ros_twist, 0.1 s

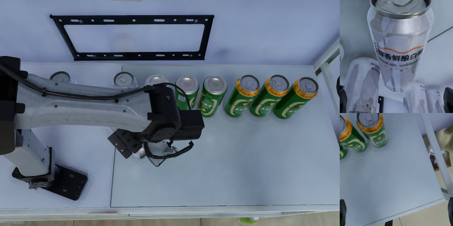R 278 -349 309, 46 2 -89, 4 -100 -1, 98. L 178 127 111, 21 41 -89, -91 42 -2, 93. Camera -22 -20 713, 42 11 -90, 33 -94 4

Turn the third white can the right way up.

right_twist: {linear: {x: 0.000, y: 0.000, z: 0.000}, angular: {x: 0.00, y: 0.00, z: 0.00}}
right_gripper: {position: 0.098}
left_twist: {linear: {x: -0.005, y: -0.007, z: -0.008}, angular: {x: -0.11, y: -0.04, z: 0.11}}
left_gripper: {position: 0.094}
